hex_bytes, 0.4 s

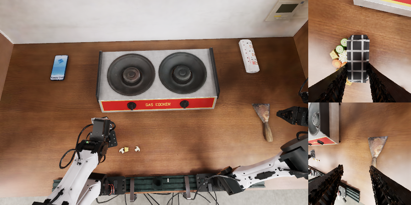R 518 736 232, -45 81 38, 88 47 3, 54. L -219 867 167, -8 93 35, 98 1 21, 45. Camera 899, -1 93 36, 100 1 0

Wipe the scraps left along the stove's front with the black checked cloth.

8008008008008008006C18185E38387E57F27F9FFF
